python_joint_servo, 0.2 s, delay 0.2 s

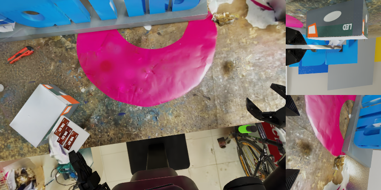R joints 34 -7 -60 -137 -5 40 74, 263 -450 159, 76 30 -58, 36 -93 0, 103. L joints 72 41 -35 -143 133 -65 -73, 113 316 162, 92 39 -1, 0 1 100, 7. Camera 297 -47 852, 2 6 -100, -15 -99 -6
right.servo_j([0.602, -0.131, -1.047, -2.398, -0.091, 0.696, 1.289])
right.gripper.move(0.103)
left.servo_j([1.250, 0.717, -0.613, -2.494, 2.319, -1.138, -1.279])
left.gripper.move(0.007)

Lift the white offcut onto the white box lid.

left.servo_j([1.250, 0.710, -0.547, -2.490, 2.327, -1.107, -1.235])
left.gripper.move(0.000)
